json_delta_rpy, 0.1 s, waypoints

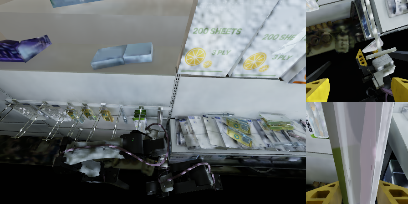R 117 -54 20, 95 12 -28, 14 -99 5, 34. L 101 5 234, 35 -21 -91, -25 -96 12, 65. Camera -99 -8 882, 62 2 -79, 5 -100 1

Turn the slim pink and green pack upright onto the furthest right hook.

{"right": {"position": {"x": 19.7, "y": 5.9, "z": 0.0}, "rotation": {"roll": -0.5, "pitch": -0.8, "yaw": 0.5}, "grip": 0.00}, "left": {"position": {"x": 0.7, "y": 0.3, "z": 0.1}, "rotation": {"roll": 0.0, "pitch": 0.0, "yaw": -0.1}}}
